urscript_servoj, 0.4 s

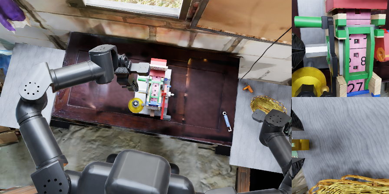R joints -66 -73 103 -86 5 53 63, 301 -644 48, -25 -43 -87, 87 -50 0, 46. L joints -93 39 -107 -97 48 44 -53, 415 88 147, -24 -35 -91, -97 5 24, 0. Camera 148 -8 1376, 19 3 -98, 16 -99 0
servoj([-1.1516, -1.2753, 1.7997, -1.4976, 0.0873, 0.9164, 1.0977]) # right
rq_move(131) # right
servoj([-1.6203, 0.6738, -1.8681, -1.7008, 0.8378, 0.7638, -0.9246]) # left
rq_move(255) # left

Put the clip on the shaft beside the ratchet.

servoj([-1.1022, -1.2415, 1.7883, -1.4092, 0.0343, 0.8728, 1.0316]) # right
